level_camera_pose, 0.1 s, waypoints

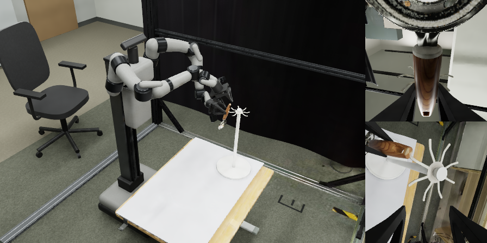R 239 912 1520, 57 82 0, 79 -55 -27, 50. L 249 1026 1597, 68 0 -73, 73 -1 68, 24. Camera 1393, 0 56 83, 100 0 0
R560728630557582500579445473050 L562756649568500427573499568024

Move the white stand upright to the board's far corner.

L563756648568499426574500568000
